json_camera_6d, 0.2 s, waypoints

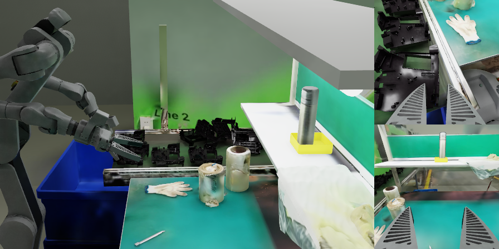R -179 99 1626, 92 34 17, 4 35 -94, 119. L -361 164 2317, 48 86 17, -27 32 -91, 48. Camera 1007, 0 -94 -34
{"right": {"position": [-0.179, 0.099, 1.626], "rotation": [0.381, -0.872, -0.309, 0.042, 0.350, -0.936], "gripper": 0.119}, "left": {"position": [-0.361, 0.164, 2.317], "rotation": [0.838, -0.386, -0.385, -0.267, 0.324, -0.908], "gripper": 0.048}}

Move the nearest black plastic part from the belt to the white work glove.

{"right": {"position": [-0.179, 0.099, 1.626], "rotation": [0.381, -0.872, -0.309, 0.042, 0.350, -0.936], "gripper": 0.119}, "left": {"position": [-0.359, 0.165, 2.318], "rotation": [0.832, -0.390, -0.393, -0.274, 0.326, -0.905], "gripper": 0.004}}
